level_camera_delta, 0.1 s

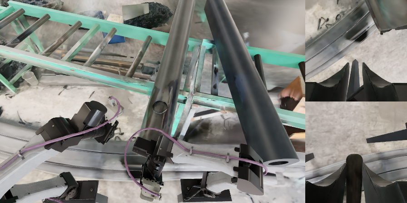R -9 746 88, -31 69 -65, -95 -21 24, 26. L -155 647 271, 41 78 47, 76 -1 -65, 21. Camera 1563, 2 83 55, 100 -3 0

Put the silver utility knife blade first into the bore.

R499491525526505499474 L500500500500500500499
